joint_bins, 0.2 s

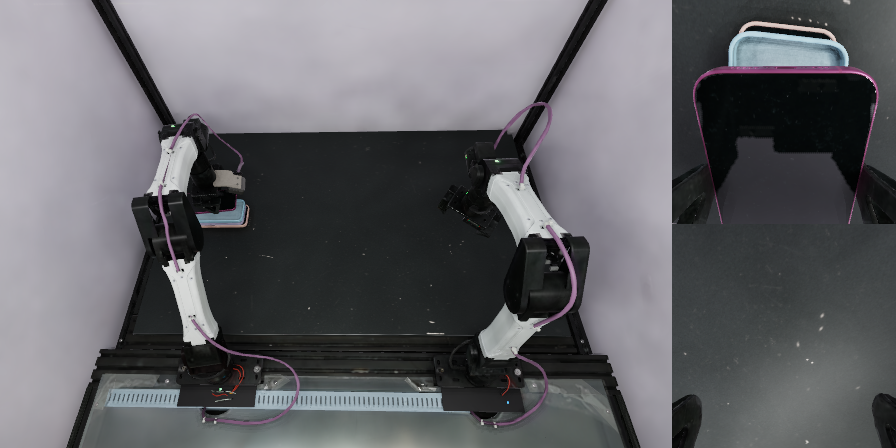R joints 2 98 80 -63 0 37, 346 -296 125, 16 1 -99, -57 -81 -10, 93. L joints 8 130 121 -82 0 92, 433 368 102, -1 0 -100, -99 -11 1, 71. Camera -156 -1 940, 52 3 -86, 1 -100 -3

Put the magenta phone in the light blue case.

128 128 128 128 128 128 254 130 130 128 130 128 138 83
